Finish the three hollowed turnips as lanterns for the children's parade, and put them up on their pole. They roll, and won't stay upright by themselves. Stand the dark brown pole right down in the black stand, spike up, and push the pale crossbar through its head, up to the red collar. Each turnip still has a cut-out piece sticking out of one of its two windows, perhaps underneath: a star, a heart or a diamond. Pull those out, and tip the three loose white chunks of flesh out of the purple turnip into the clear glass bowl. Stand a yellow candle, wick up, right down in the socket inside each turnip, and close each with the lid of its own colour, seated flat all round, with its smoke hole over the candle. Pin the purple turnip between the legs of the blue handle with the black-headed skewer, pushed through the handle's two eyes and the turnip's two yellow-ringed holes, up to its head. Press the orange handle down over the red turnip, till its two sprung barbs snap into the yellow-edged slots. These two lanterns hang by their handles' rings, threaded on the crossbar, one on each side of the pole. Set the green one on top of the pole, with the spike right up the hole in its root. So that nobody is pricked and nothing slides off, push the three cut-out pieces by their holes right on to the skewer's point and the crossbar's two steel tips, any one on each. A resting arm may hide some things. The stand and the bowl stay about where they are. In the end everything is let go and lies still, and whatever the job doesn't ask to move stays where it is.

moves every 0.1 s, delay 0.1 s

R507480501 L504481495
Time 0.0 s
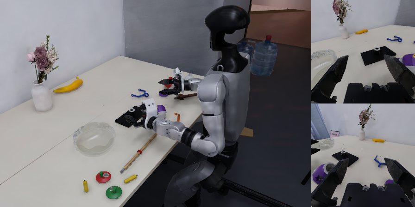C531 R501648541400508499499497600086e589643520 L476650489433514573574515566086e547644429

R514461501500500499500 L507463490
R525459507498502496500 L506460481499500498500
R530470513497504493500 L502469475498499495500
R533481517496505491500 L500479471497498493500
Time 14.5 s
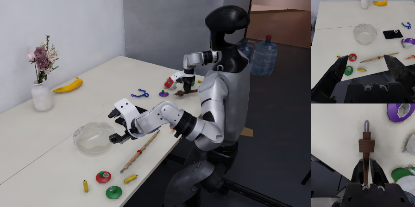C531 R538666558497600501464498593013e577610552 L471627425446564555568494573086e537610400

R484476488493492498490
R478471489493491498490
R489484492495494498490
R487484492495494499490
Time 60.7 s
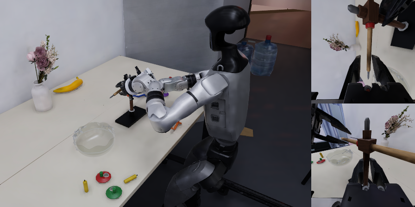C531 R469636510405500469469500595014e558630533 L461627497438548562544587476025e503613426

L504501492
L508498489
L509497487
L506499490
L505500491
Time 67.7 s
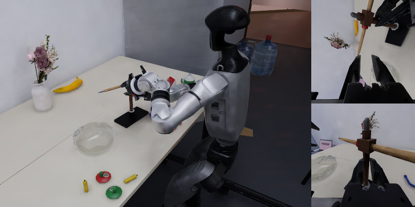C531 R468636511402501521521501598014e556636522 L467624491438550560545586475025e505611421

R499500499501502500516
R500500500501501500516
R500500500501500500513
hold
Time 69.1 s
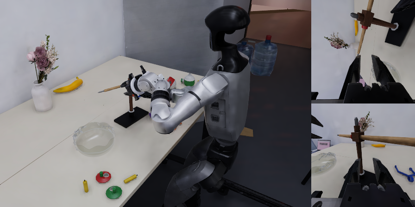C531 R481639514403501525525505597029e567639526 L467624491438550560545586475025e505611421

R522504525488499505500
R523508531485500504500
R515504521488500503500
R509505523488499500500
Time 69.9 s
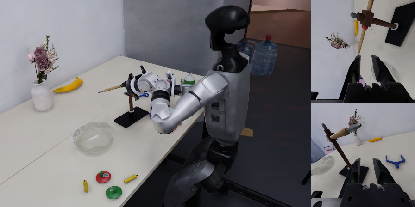C531 R491644532402507520521528593029e581636534 L467624491438550560545586475025e505611421

R495522535492500478500
R495522533494502476500
R496521528496503476500
R498521528498505475500
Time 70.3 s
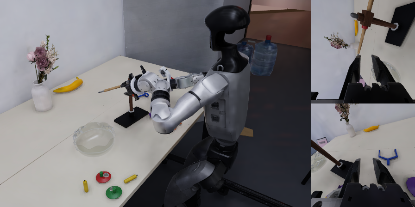C531 R488650542407531518527528592029e577630541 L467624491438550560545586475025e505611421

R501521526499506476500
R502520525500507476500
R504514519500506484500
R504513515500506485500
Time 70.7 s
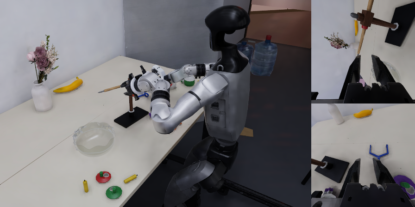C531 R486656550419554523538518591029e570625544 L467624491438550560545586475025e505611421

R504512513501505486500
R502510514501505486500
R503509511500504491500
R503508509500504492500
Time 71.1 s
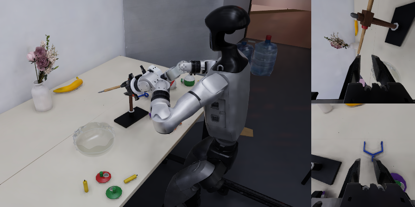C531 R486659553429565527543510590029e564622544 L467624491438550560545586475025e505611421

R502506509501505492500
R502505510501505491500
R503506511501505490500
R503506510500504491500
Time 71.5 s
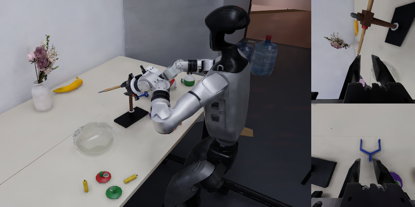C531 R486661555437571531547503588029e560620543 L467624491438550560545586475025e505611421

R503504507500503494500
R503503505499503497500
R501500503
R500499503
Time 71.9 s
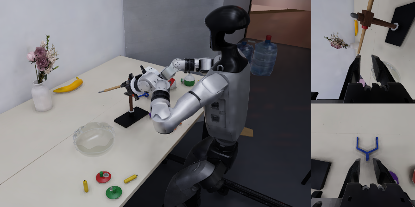C531 R487663557443575533549499587029e558619543 L467624491438550560545586475025e505611421

R500498503
R500498502
R500498502
R500498502
R500498502
R500498502
R500498502
R500498502
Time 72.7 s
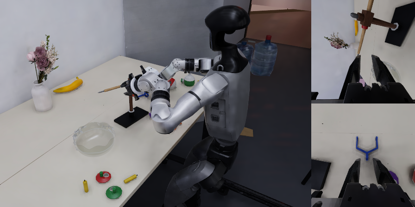C531 R487663557443575533550500587029e558619543 L467624491438550560545586475025e505611421

R500498502
R500499502
R500499502
R500499502
R500499502
R500499502
hold
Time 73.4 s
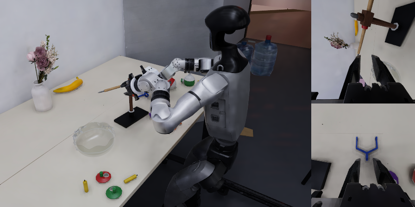C531 R487663557443575533550500586029e558619543 L467624491438550560545586475025e505611421

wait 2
R499507502
R499513502
R499516503501501499500
R500515502
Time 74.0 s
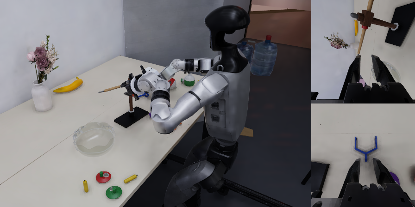C531 R487665558443575533551501586029e557619542 L467624491438550560545586475025e505611421

R499514502
R497511503
R496510502
R496508503
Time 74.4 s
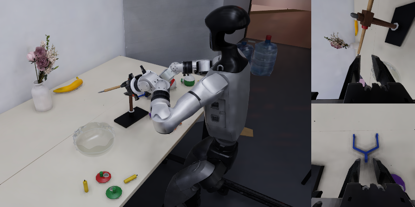C531 R486669559444576533552501585029e555620540 L467624491438550560545586475025e505611421

R496508502
R497506502
R499504501
R500503500
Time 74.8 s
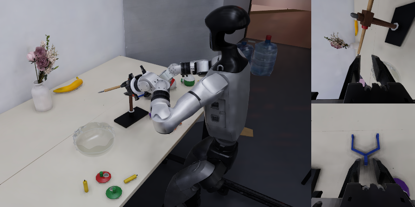C531 R485671560444576534552501585029e553620539 L467624491438550560545586475025e505611421

R499502498
R500502498
R500502498
R500501498
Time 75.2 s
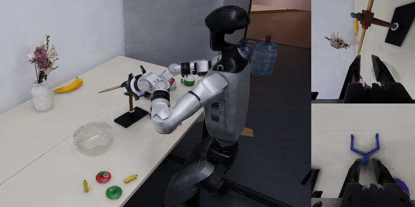C531 R485671560444576534552501585029e553620539 L467624491438550560545586475025e505611421

R500502499
R500502498
R500502499
hold
R500502499
R500501498
R500501498
R499501498
R500502498
R500502499
R500502498
R500502499
R500501498
R500501498
R500501498
R500502498
